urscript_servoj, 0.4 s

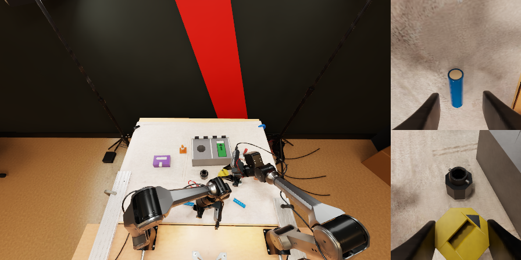R joints 19 78 -38 21 -40 -51, 273 -83 102, 19 74 -65, 97 -25 0, 46. L joints -66 105 -65 79 -12 26, 136 71 52, 5 44 -90, -99 16 3, 39. Camera -68 43 876, 63 4 -77, 2 -100 -3
servoj([0.3371, 1.3623, -0.6599, 0.3748, -0.6897, -0.8980]) # right
rq_move(138) # right
servoj([-1.1440, 1.8297, -1.1375, 1.3852, -0.2092, 0.4590]) # left
rq_move(156) # left

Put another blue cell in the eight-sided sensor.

rq_move(255) # right
servoj([-1.1471, 1.8280, -1.1172, 1.3507, -0.2216, 0.4543]) # left
rq_move(153) # left
